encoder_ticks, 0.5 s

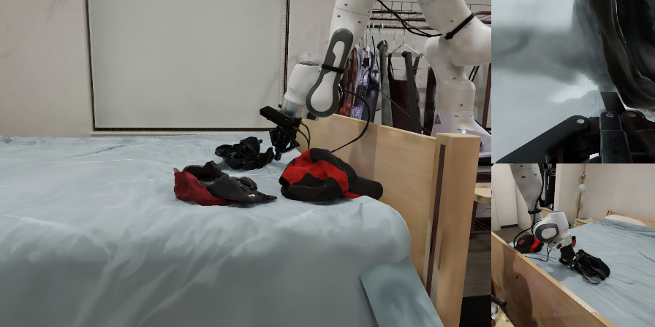R joints 12 38 -24 -133 21 182 118, 532 -199 28, 21 -28 -94, 56 -75 35, 1. Camera 877 1211 304, -16 -97 -20, -99 16 0
2183,2479,1781,532,2284,4124,3394,1

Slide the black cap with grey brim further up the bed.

2159,2496,1802,560,2267,4124,3381,0
